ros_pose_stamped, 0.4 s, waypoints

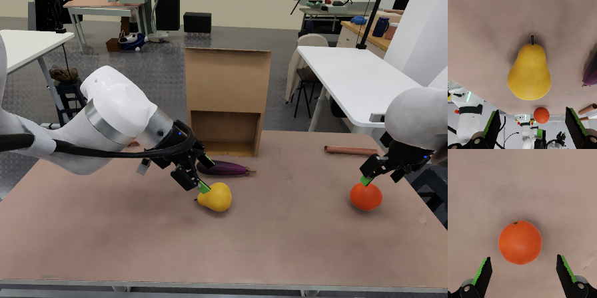R 397 -391 105, 17 3 -98, 17 -98 0, 88. L 385 55 106, -5 -66 -75, 100 -7 0, 88. Camera -64 33 559, 78 -2 -62, 1 -100 4
right_pose: {position: {x: 0.3966, y: -0.3914, z: 0.1054}, orientation: {x: -0.992, y: -0.087, z: -0.087, w: 0.005}}
right_gripper: {position: 0.0876}
left_pose: {position: {x: 0.3852, y: 0.0553, z: 0.1062}, orientation: {x: 0.685, y: 0.638, z: -0.259, w: 0.240}}
left_gripper: {position: 0.0876}

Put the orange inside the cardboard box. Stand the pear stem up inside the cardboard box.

right_pose: {position: {x: 0.4017, y: -0.3848, z: 0.0338}, orientation: {x: -0.992, y: -0.087, z: -0.087, w: 0.007}}
left_pose: {position: {x: 0.3805, y: 0.0243, z: 0.0323}, orientation: {x: 0.719, y: 0.605, z: -0.263, w: 0.220}}
